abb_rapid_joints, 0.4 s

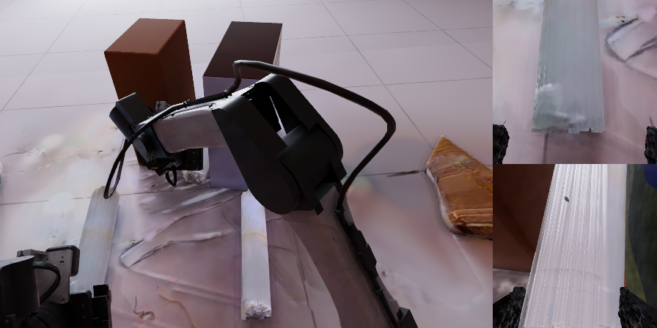R joints 31 126 96 -27 36 40, 504 -31 79, 67 -28 -69, -36 -93 4, 63. L joints -6 41 13 -18 2 2, 233 187 56, 69 -12 -72, -16 -99 1, 90. Camera -99 -4 585, 71 -20 -67, -29 -96 -2
T_ROB_R: MoveAbsJ [30.9,126.2,95.5,-27.0,35.6,40.2], vmax, fine, tool0;
T_ROB_R: g_MoveTo 63.2;
T_ROB_L: MoveAbsJ [-5.7,41.0,13.4,-18.1,2.4,2.0], vmax, fine, tool0;
T_ROB_L: g_MoveTo 89.7;

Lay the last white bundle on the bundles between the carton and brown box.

T_ROB_R: MoveAbsJ [37.0,114.6,92.7,-39.8,39.1,48.5], vmax, fine, tool0;
T_ROB_R: g_MoveTo 63.8;
T_ROB_L: MoveAbsJ [-6.0,50.9,8.3,1.4,1.4,1.0], vmax, fine, tool0;
T_ROB_L: g_MoveTo 89.8;
